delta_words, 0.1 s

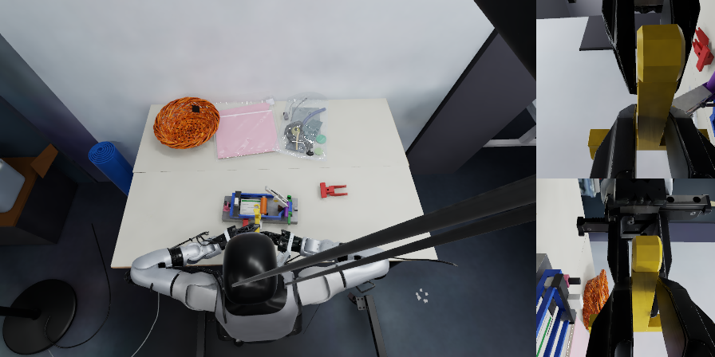R -38 877 283, -97 0 26, -1 -100 -2, 14. L -50 877 310, 91 -1 40, 1 100 0, 14. Camera 1046, -1 87 49, 100 2 0

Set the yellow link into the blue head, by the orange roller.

R right 0 tipaway 0 open 13 L right 0 tipaway 0 close 14
